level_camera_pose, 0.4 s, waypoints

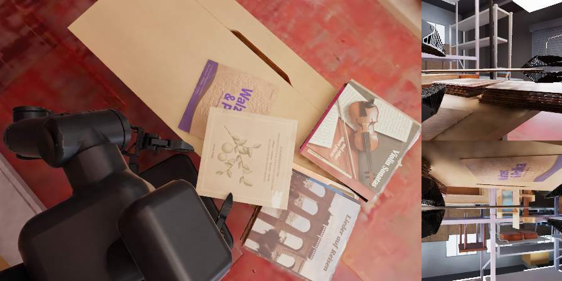R 68 1094 -17, 40 1 91, 0 -100 1, 4. L -64 1093 148, 99 1 -13, -1 100 0, 41. Camera 1232, 0 99 16, 100 0 0
R517773246540501591500400501004 L484773287599501487499600500041

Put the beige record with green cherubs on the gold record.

R517773246540500592500400500000 L484773287599501487499600500040
